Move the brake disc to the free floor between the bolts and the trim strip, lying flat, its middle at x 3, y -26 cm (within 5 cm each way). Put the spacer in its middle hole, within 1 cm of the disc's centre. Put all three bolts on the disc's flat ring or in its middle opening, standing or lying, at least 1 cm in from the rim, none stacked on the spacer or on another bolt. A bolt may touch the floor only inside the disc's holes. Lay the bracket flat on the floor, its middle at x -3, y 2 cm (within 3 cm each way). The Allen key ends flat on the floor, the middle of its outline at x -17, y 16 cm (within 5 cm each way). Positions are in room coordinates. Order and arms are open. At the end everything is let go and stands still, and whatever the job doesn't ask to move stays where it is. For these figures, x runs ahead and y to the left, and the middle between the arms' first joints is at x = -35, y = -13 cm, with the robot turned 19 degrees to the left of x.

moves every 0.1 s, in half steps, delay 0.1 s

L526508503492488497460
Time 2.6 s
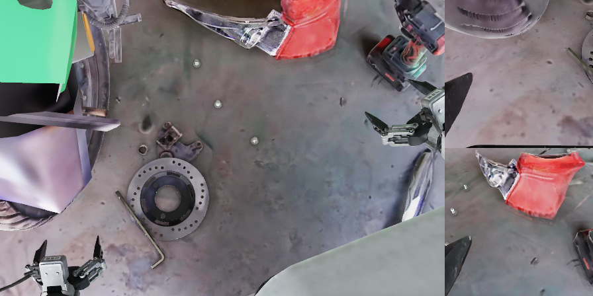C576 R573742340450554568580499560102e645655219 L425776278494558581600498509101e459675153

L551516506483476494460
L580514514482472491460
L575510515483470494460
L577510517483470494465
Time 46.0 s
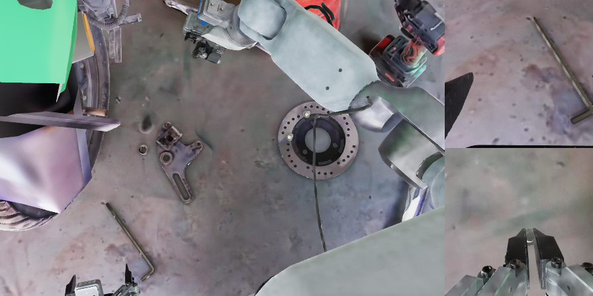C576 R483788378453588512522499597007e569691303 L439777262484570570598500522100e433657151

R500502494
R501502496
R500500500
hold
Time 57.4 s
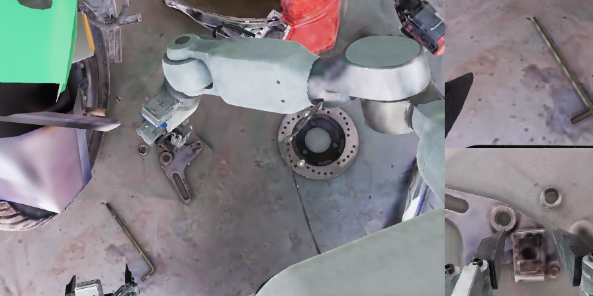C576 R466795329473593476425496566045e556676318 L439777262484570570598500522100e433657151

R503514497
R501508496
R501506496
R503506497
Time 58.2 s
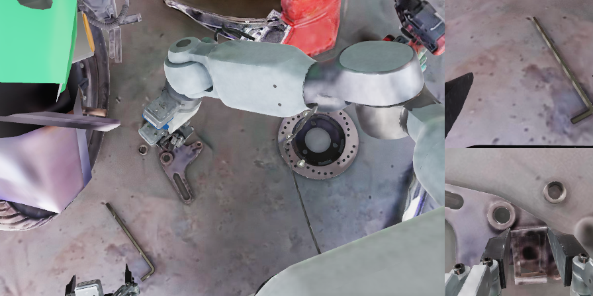C576 R466797329474594477425495566035e554677317 L439777262484570570598500522100e433657151

R502502494500500500481
R501502496500500500481
R501468496497500497490
R503434497494500493490
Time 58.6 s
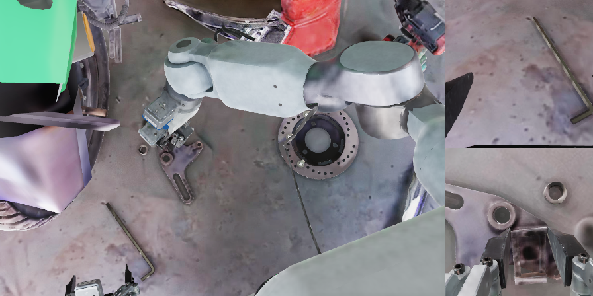C576 R467797328475594476425497566035e555677317 L439777262484570570598500522100e433657151

R490442505
R479468511
R490490503
R495494502
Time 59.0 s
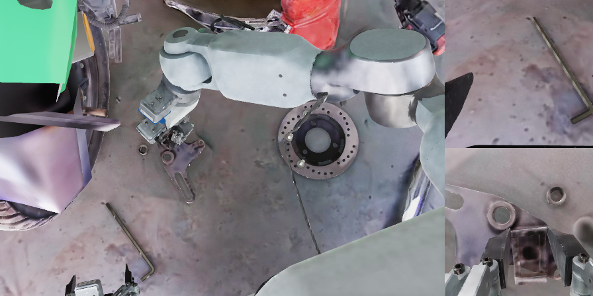C576 R467790328477594474425500566035e557674320 L439777262484570570598500522100e433657151

R493494502
R494494504
R497496503
R497496503
R497496503
R499498504
R499498504
hold
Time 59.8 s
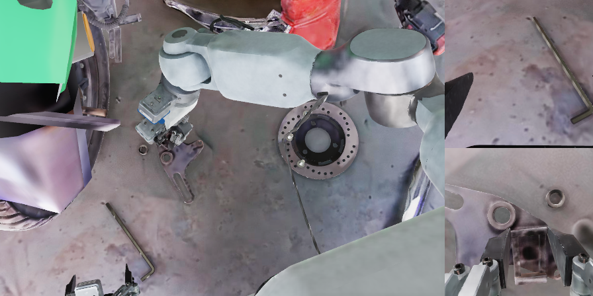C576 R467790328477594474425500566035e557674320 L439777262484570570598500522100e433657151

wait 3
R524500492
R545500487
R540504485
R525516479
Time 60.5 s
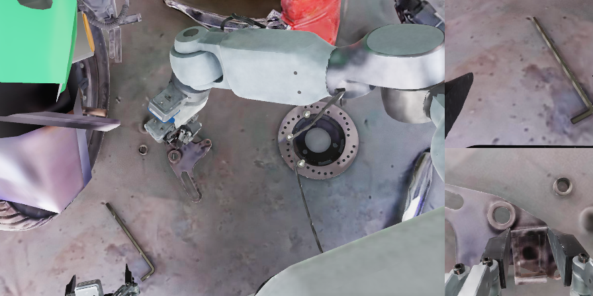C576 R471789328476594475426499567035e563674322 L439777262484570570598500522100e433657151

R516522480
R524526487
R522524491
R514516492
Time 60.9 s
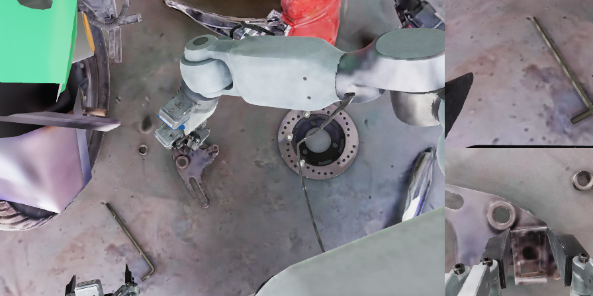C576 R476792326476594474425499567035e566675321 L439777262484570570598500522100e433657151

R508514495
R505518498
R505520498
R503520492
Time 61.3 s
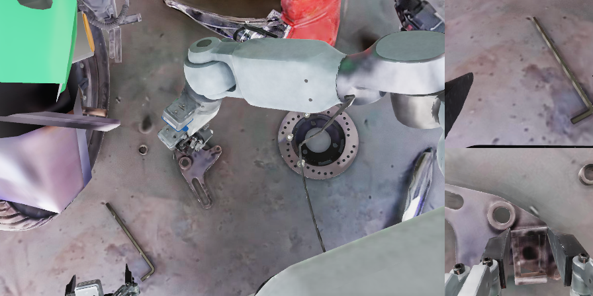C576 R477794326476594474425499567035e566676320 L439777262484570570598500522100e433657151

R502516494
R504514495
R504512495
R502508494498498499514
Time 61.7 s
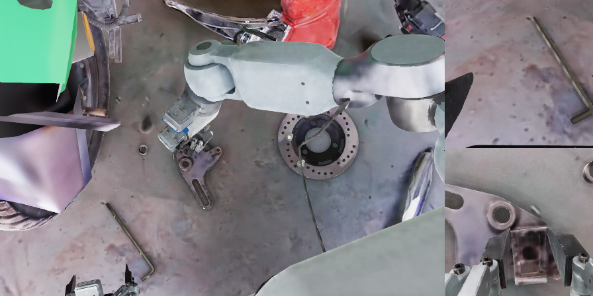C576 R477797326476594474426499567035e565677319 L439777262484570570598500522100e433657151

R500506494498498499512
R502504494500500500509
R506506496
R505506498
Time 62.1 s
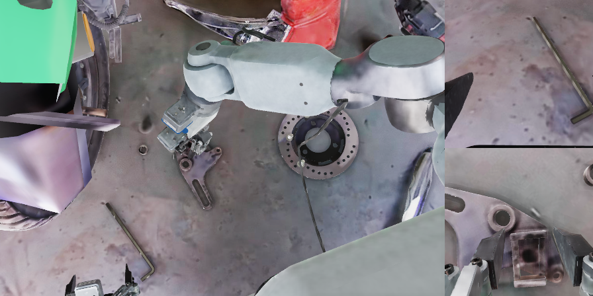C576 R476797325476593474425499566045e565677319 L439777262484570570598500522100e433657151

R503504497
R503504499
R503502499
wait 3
R500474500500500500487
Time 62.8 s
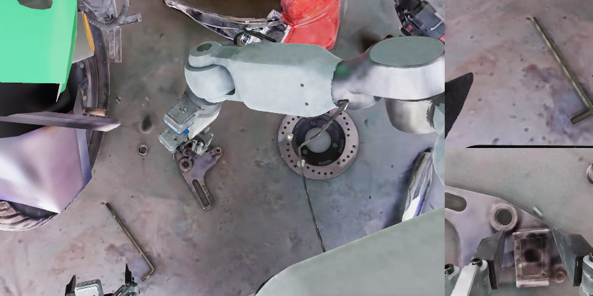C576 R477798325476593474425499566045e565677319 L439777262484570570598500522100e433657151

R500446500500500500487
R480438503499512504491
R457444506495524509500
R450468503494532511500
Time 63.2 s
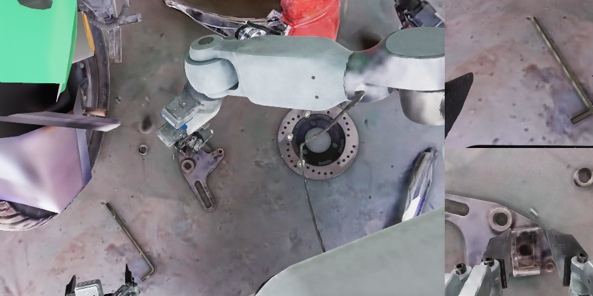C576 R475789326474593475430500571033e570675321 L439777262484570570598500522100e433657151

R451490505495536509500
R474500497496520505500
R475500499496516505500
R470500506496522505500
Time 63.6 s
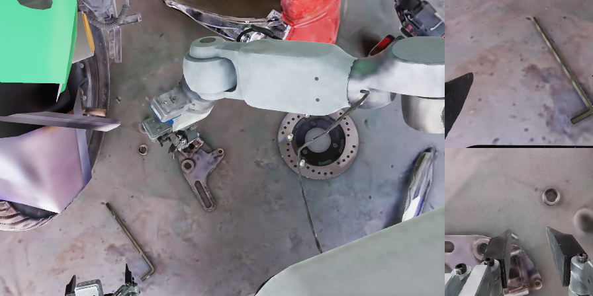C576 R468787327464591478445498583033e571678319 L439777262484570570598500522100e433657151

R471502502496522505500
R481502499497514503500
R485502501497512503500
R482500502497512503500
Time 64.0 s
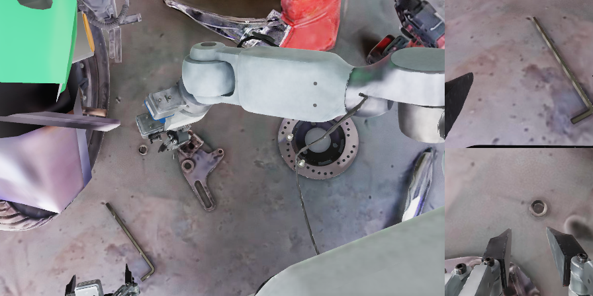C576 R463787327459589481456499590033e571681316 L439777262484570570598500522100e433657151

R485502501497512503500
R484502503499512504500
R484502503499512502500
R487500500497510501500
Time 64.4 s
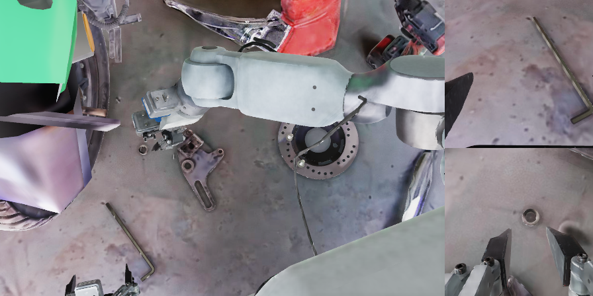C576 R460788328456588484463499593033e570682314 L439777262484570570598500522100e433657151

R492498497
Re500494506
Re499492508
R502500505
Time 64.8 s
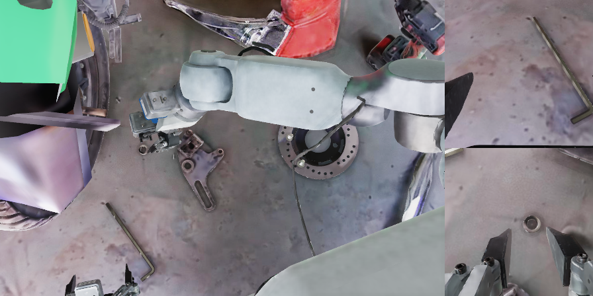C576 R459788327454587484467500594033e570683313 L439777262484570570598500522100e433657151

R500498506
R500498504
hold
hold
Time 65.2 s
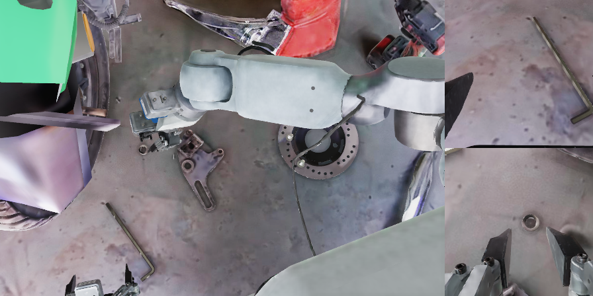C576 R459788327454588484467500594033e570683314 L439777262484570570598500522100e433657151

hold
hold
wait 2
R488528498
R476554495
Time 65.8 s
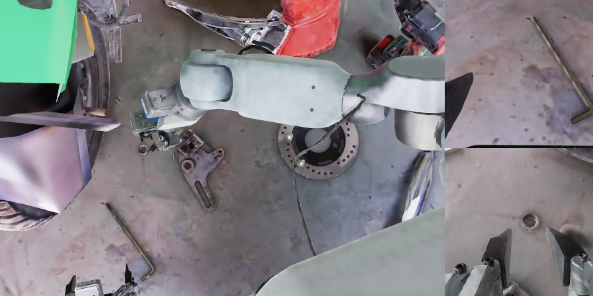C576 R459788328454588484467500594033e569683314 L439777262484570570598500522100e433657151

R477558492
R496550494
R504542501
R504528500
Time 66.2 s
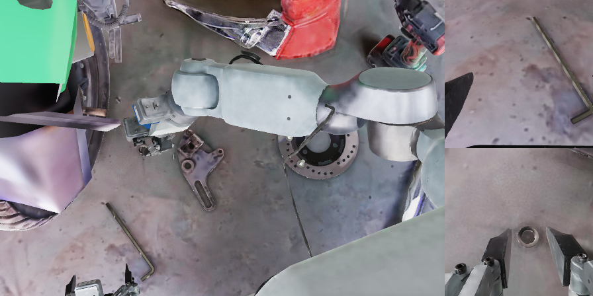C576 R455797327454587484467499594033e560684310 L439777262484570570598500522100e433657151

R502516494
R501508496
R500504494
R500504494500498500474
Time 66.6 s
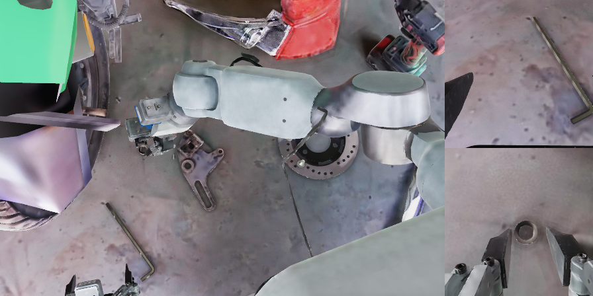C576 R455800328454588485467499594033e558685309 L439777262484570570598500522100e433657151

R500504494500498500474
R500502494500500500483
R500502496500500500488
R500502496500500500488
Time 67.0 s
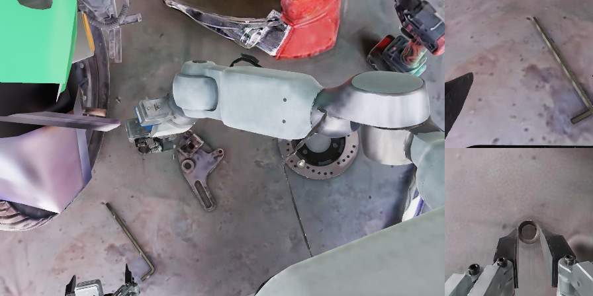C576 R455800327454588485467499594020e558685309 L439777262484570570598500522100e433657151

R501502498500500500488
R501478496
R501454498
R496434500
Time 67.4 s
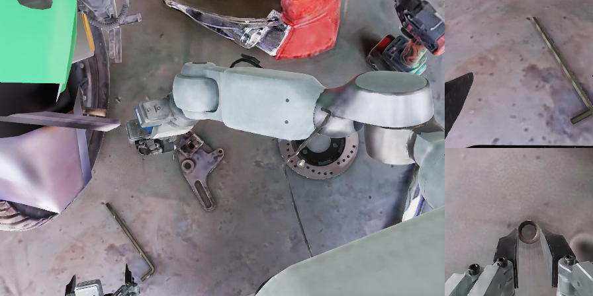C576 R456799327455588485467499594020e560685309 L439777262484570570598500522100e433657151

R488424504
R488448504e516480525
R490476503e503486516
R498496506
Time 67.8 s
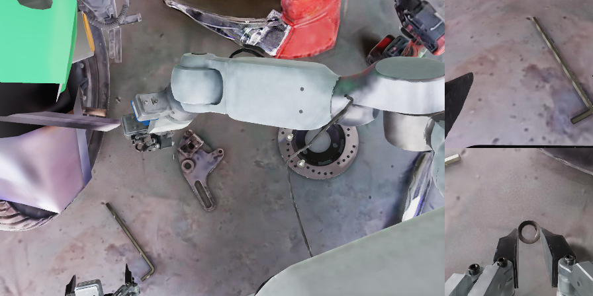C576 R455788326454587484467500594020e566682314 L439777262484570570598500522100e433657151

R500498506
R499496508
R497496508
R498496506
R499498504
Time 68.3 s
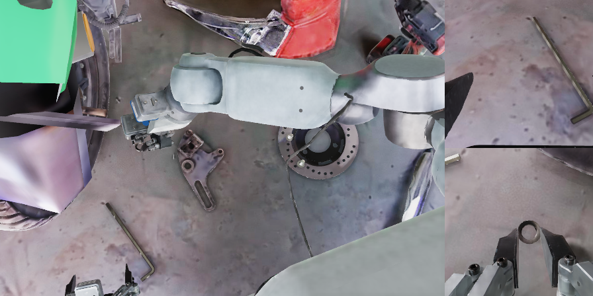C576 R455788326454588484466499594020e566682314 L439777262484570570598500522100e433657151

hold
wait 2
R531500503500508500490
R560500505500514500490
R571502498498514499490
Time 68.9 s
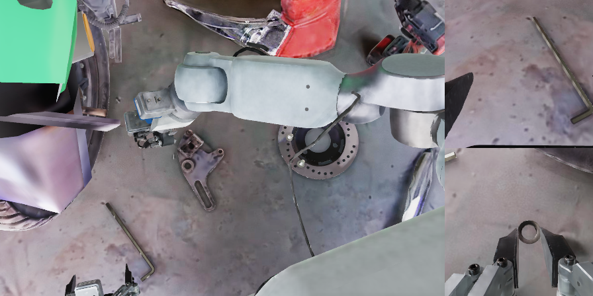C576 R459788328454588487470498595020e570682314 L439777262484570570598500522100e433657151

R563498491497514501490
R560494492499516502490
R566498494497516501490
R564496494497516501490
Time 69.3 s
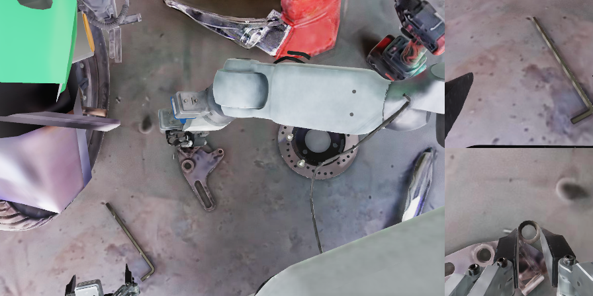C576 R472788329453588492480499598020e585683313 L439777262484570570598500522100e433657151

R565494496499516502490e571490488
R566496494499516502490e568486489
R568500495500516500490
R567500493498516499490
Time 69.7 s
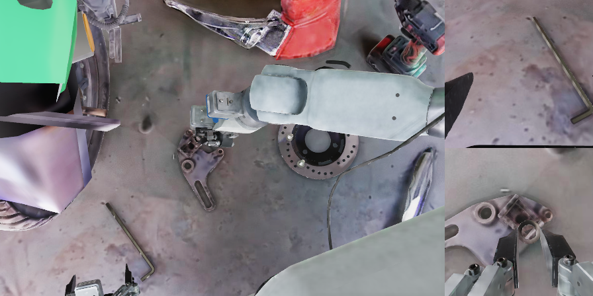C576 R489788331452588499495499600020e601681309 L439777262484570570598500522100e433657151

R566496494498516499490
R566496499499516502490
R567498497499516502490
R569500498500516500490e554474486
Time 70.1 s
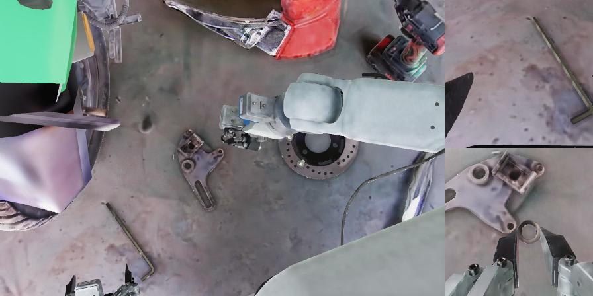C576 R503788331452588504507499600021e614679304 L439777262484570570598500522100e433657151

R566496499499516502490e551470489
R567498497500514500490
R567498497498516499490
R565498496497516501490
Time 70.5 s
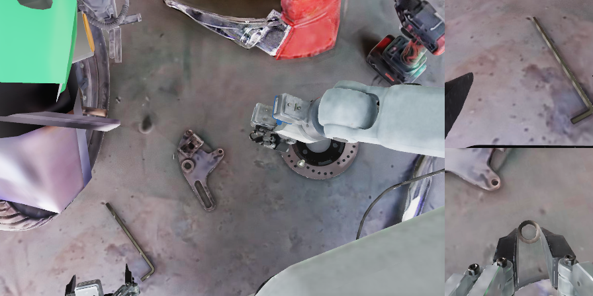C576 R518788332454588510519499598021e625673300 L439777262484570570598500522100e433657151

R568498501499516502490
R568500500500516500490
R566500499500516500490
R566500499499516502490e536464488
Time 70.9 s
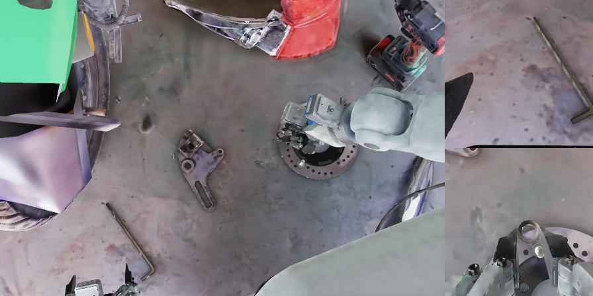C576 R533788333455588515531499595021e633668295 L439777262484570570598500522100e433657151

R570502500500516500490e534464489
R569510498501516498490
R557512495500514500490
R538510495497508501490
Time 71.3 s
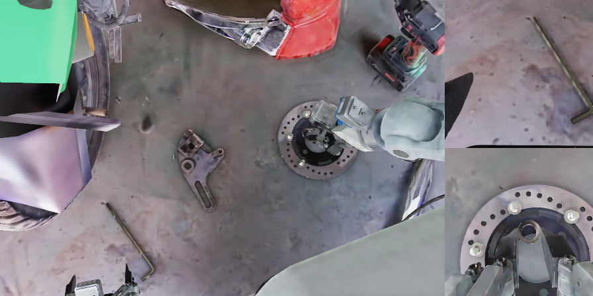C576 R547789333457588521542499591021e640663292 L439777262484570570598500522100e433657151

R523522500498506499490
R515530501
R512532496
R511526498500502500490
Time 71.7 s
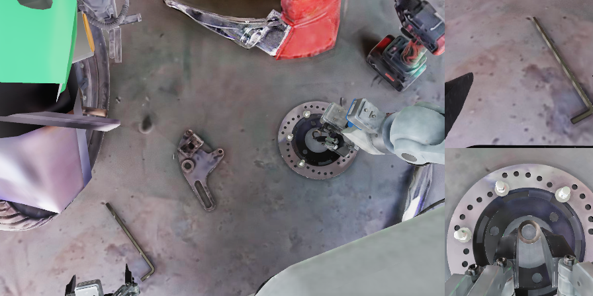C576 R552793334458588523546499589021e640663291 L439777262484570570598500522100e433657151

R508518496
R503516492
R500516494
R500518494
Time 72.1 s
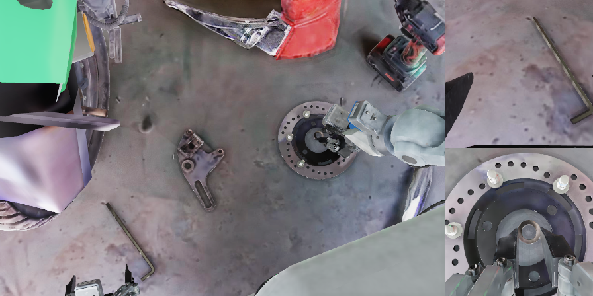C576 R553796334458588523547499588021e639664291 L439777262484570570598500522100e433657151

R500518494
R500516494
R498512493
R498508493
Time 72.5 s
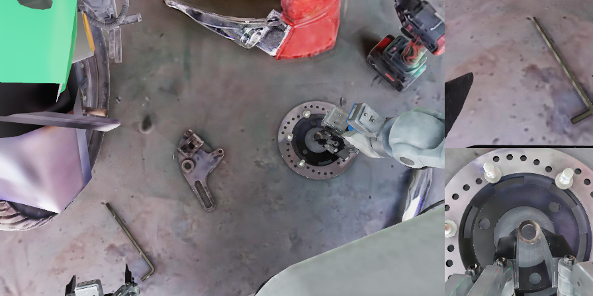C576 R553799334458588523547499588021e638666290 L439777262484570570598500522100e433657151

R498504495500500500514
R500504496500500500511
R498504493499500502508
R498502493
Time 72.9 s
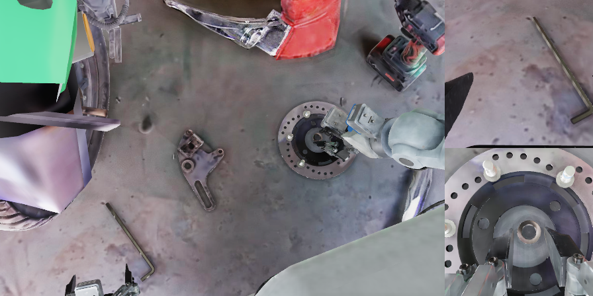C576 R553800334458588524547499588029e638666290 L439777262484570570598500522100e433657151

R500502496
hold
hold
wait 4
R505458498498500499540
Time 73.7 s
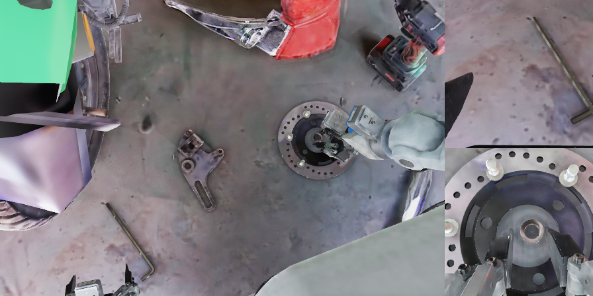C576 R553800333457587523547499588030e638667290 L439777262484570570598500522100e433657151

R508418496498500499540
R516410497502500501540
R517424487501498503540
R527440478500498500529
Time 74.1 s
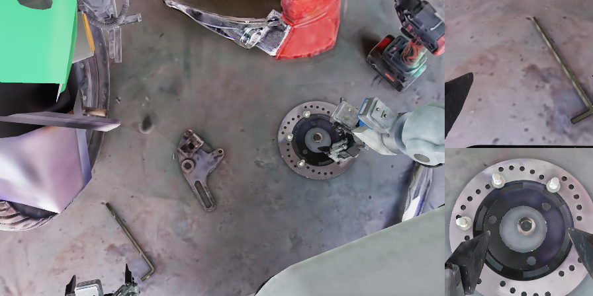C576 R556787332458588523547500588079e644657290 L439777262484570570598500522100e433657151

R528446482502500501515
R510466489
R501488496
R496494500
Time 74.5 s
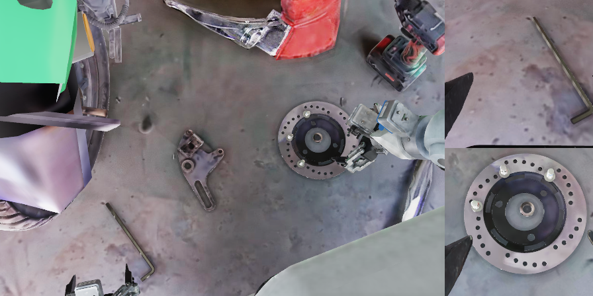C576 R561779329458588523547499588100e649648289 L439777262484570570598500522100e433657151

R499496504
R497496503
R499496504
R499496504
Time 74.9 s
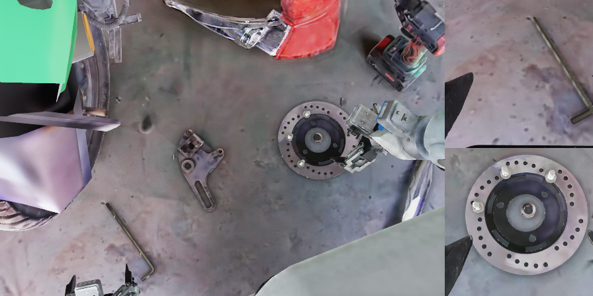C576 R561779329458588523547499588100e649648289 L439777262484570570598500522100e433657151

hold
hold
hold
hold
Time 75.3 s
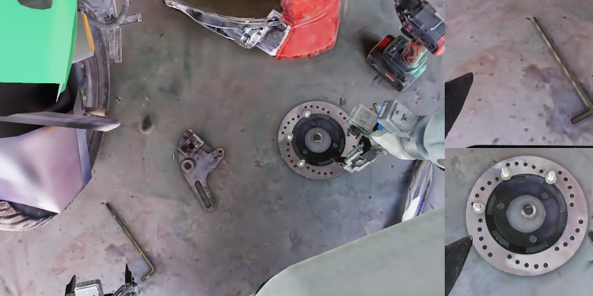C576 R561779329458588523547499588100e649648289 L439777262484570570598500522100e433657151

hold
hold
hold
hold
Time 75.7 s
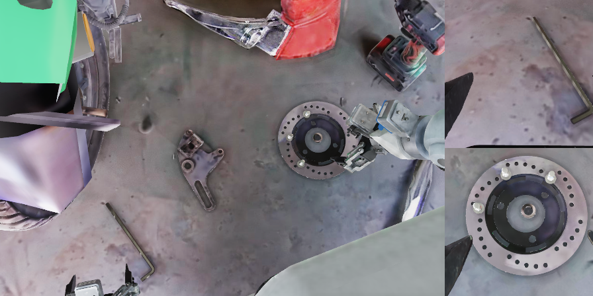C576 R561779329458588523547499588100e649648289 L439777262484570570598500522100e433657151

done
